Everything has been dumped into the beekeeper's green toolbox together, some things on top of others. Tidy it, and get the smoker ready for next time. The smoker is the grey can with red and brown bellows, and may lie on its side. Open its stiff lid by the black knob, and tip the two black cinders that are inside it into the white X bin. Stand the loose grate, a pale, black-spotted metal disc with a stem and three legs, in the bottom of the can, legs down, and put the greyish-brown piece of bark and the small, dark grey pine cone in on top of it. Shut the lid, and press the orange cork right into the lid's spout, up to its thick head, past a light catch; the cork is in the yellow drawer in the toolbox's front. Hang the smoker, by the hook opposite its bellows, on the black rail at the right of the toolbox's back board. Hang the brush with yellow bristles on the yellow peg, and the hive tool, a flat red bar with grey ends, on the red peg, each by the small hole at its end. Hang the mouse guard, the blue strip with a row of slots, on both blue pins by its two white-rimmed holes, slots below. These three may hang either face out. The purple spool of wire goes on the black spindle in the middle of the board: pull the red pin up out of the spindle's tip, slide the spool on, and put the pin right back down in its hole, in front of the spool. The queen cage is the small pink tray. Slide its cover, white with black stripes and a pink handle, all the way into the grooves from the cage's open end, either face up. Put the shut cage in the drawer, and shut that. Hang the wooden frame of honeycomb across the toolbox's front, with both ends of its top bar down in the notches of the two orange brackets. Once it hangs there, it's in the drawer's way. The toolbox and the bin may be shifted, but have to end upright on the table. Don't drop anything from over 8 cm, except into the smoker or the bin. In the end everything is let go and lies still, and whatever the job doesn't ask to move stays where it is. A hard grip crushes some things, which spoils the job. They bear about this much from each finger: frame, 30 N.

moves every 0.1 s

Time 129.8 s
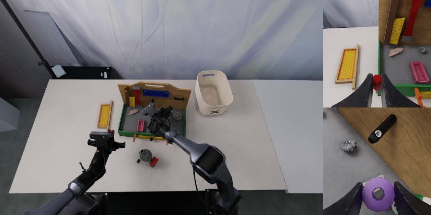C561 R499715360507577564568450553041 L440700328505545589600502494010

R497493495501481483490
R496493495501481482490
R496493495501481482490
R496493495501482482490
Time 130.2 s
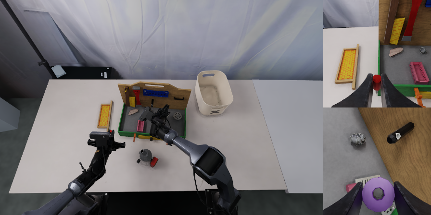C561 R498715359507575566545439565041 L440700328505545589600502494010

R497493495501482483490
R497493495501482483490
R497494495501482483490
R496494496501481483490
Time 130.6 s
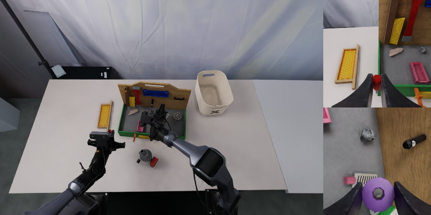C561 R498714358508574567518433572041 L440700328505545589600502494010

R495494496501481482490
R495493496501481482490
R494493496502482483490
R494494496502482483490
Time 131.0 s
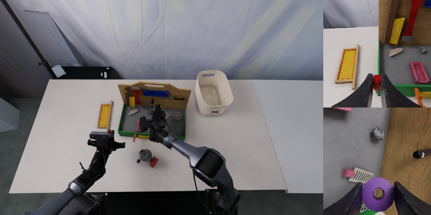C561 R498714357508572569489431572041 L440700328505545589600502494010

R494494497502482483490
R494493497502482483490
R493493497502481483490
R492493498502481483490
